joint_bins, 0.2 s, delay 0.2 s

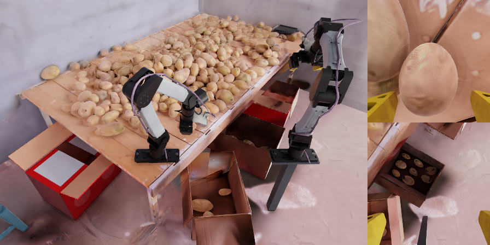R joints -14 77 97 -84 -5 -12, 269 -360 750, 44 -2 -90, -1 -100 2, 94. L joints -50 74 33 -37 -17 45, 178 175 484, 35 3 -94, -94 6 -35, 70. Camera -747 198 1325, 75 -1 -66, -1 -100 0

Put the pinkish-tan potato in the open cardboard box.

128 128 128 128 128 128 255 129 129 127 130 128 129 186
